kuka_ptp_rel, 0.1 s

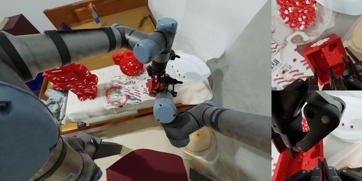R joints 132 -63 123 -185 -115 31, 442 24 69, 68 4 -74, 4 -100 -2, 7. L joints -111 -111 -96 -75 90 2, 461 82 105, -19 8 -98, -39 -92 0, 24. Camera 121 27 654, 42 25 -88, 27 -95 -14

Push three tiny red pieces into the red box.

R: GRIP(0.0)
L: PTP_REL {A1 0.55, A2 0.93, A3 -1.51, A4 1.77, A5 0.11, A6 1.94}
L: GRIP(23.6)
